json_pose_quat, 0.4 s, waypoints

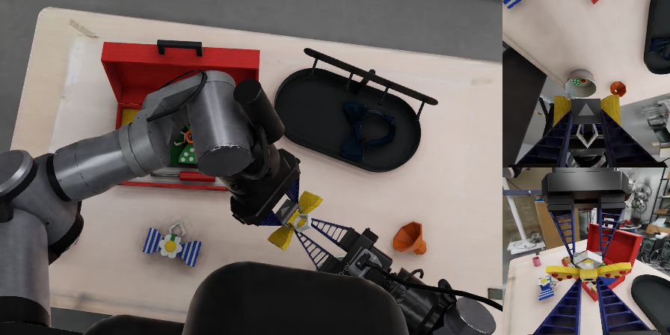R 239 -59 213, 50 86 -8, 87 -50 0, 22. L 257 -28 234, -22 -35 -91, 86 -51 -1, 40. Camera 137 10 1222, 18 2 -98, 14 -99 0
{"right": {"position": [0.239, -0.059, 0.213], "rotation": [0.340, -0.635, -0.367, -0.589], "gripper": 0.022}, "left": {"position": [0.257, -0.028, 0.234], "rotation": [0.099, 0.850, 0.484, -0.184], "gripper": 0.040}}

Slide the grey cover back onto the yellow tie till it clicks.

{"right": {"position": [0.240, -0.059, 0.213], "gripper": 0.000}, "left": {"position": [0.258, -0.028, 0.234], "rotation": [0.099, 0.850, 0.484, -0.183], "gripper": 0.037}}
